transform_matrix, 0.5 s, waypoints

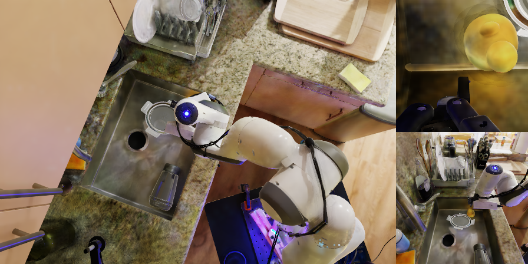R 577 252 142, 28 -6 -96, 56 82 11, 56. Camera 274 299 1387, 16 -4 -99, -28 -96 0
matrix: -0.782 0.559 0.277 0.577 0.565 0.823 -0.064 0.252 -0.263 0.106 -0.959 0.142; gripper: 0.056

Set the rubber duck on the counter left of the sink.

matrix: -0.775 0.562 0.290 0.614 0.569 0.820 -0.066 0.254 -0.275 0.114 -0.955 0.053
